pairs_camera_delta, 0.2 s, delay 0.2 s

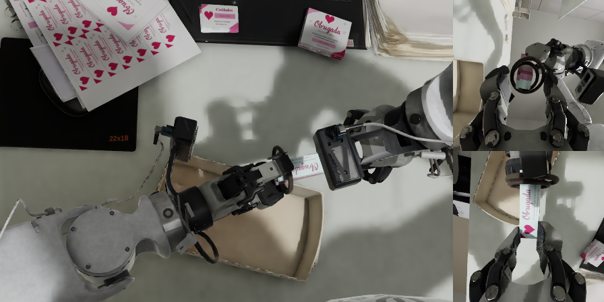R 142 13 730, -59 32 74, -28 -94 18, 25. L 69 28 714, 88 -37 29, 14 -39 -91, 50. Camera 854, 18 -24 -96

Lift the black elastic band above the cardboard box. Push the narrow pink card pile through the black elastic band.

R: position x=-10 y=+3 z=-3 rotation rx=+0.1 ry=+0.1 rz=-0.3 grip=-11 | L: grip=-10
